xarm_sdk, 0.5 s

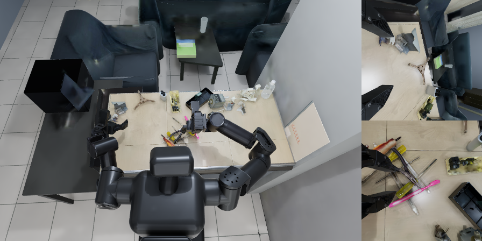R 412 -94 91, 20 14 -97, 5 -99 -13, 47. L 484 333 114, 78 -23 -59, -28 -96 0, 103. Camera -140 -28 1260, 47 -1 -88, 2 -100 2
right.set_servo_cartesian([412.0, -94.1, 90.9, -172.4, -11.8, 1.2])
right.set_gripper_position(388)
left.set_servo_cartesian([484.1, 332.9, 113.6, -179.7, -54.0, -16.6])
left.set_gripper_position(850)

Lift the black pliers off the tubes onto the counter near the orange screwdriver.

right.set_servo_cartesian([425.6, -76.3, 85.9, -174.3, -6.0, -17.9])
right.set_gripper_position(386)
